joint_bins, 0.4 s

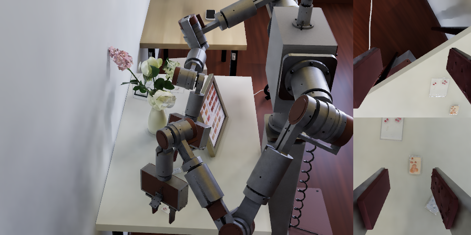R joints -23 109 10 -70 53 75 26, 396 168 116, 22 36 -91, 85 -52 0, 39. L joints -117 -66 122 -121 -39 126 -104, 436 432 121, 3 4 -100, 82 -57 0, 61. Camera 339 1498 1289, 4 -80 -59, -100 -5 0

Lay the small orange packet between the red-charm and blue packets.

136 128 130 121 136 136 130 116 128 128 128 128 128 128 128 185
